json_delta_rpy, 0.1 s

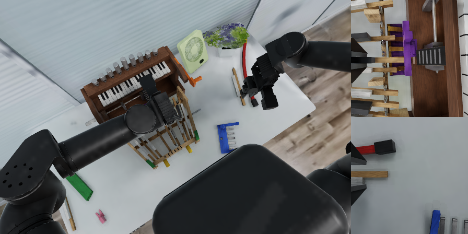R 302 -433 65, 0 1 -100, 38 93 0, 28. L 401 -46 121, 25 -1 -97, -6 -100 0, 9. Camera 163 28 848, 26 -16 -95, -52 -85 0

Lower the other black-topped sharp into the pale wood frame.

{"right": {"grip": 0.28}, "left": {"position": {"x": 0.0, "y": -0.2, "z": -2.5}, "grip": 0.00}}
